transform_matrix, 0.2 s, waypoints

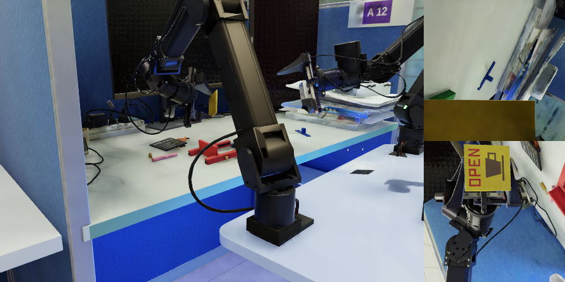R 251 -61 169, 72 67 -18, -45 24 -86, 85. L 419 60 116, 3 -90 -43, 34 -39 85, 67. Camera -294 702 267, 71 -65 -26, -68 -74 0
right matrix: 0.532 -0.448 0.718 0.251 -0.701 0.243 0.671 -0.061 -0.475 -0.860 -0.185 0.169; gripper: 0.085
left matrix: 0.939 0.342 0.033 0.419 0.175 -0.395 -0.902 0.060 -0.295 0.853 -0.431 0.116; gripper: 0.067

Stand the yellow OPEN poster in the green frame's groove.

right matrix: 0.532 -0.448 0.718 0.251 -0.701 0.242 0.670 -0.061 -0.474 -0.861 -0.185 0.169
left matrix: 0.886 0.464 0.013 0.412 0.136 -0.232 -0.963 0.068 -0.444 0.855 -0.269 0.131; gripper: 0.026
